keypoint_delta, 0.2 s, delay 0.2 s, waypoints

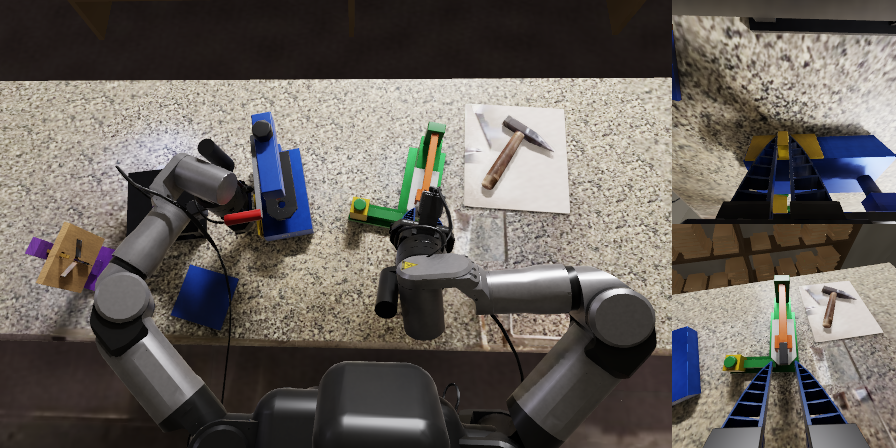R 144 900 282, 15 69 71, 98 1 -21, 32. L -253 1043 330, 12 99 3, -17 -1 99, 14. Camera 1083, -4 96 28, 100 4 0

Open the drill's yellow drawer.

R499501500497498501506498500 L481500496501500488497500516
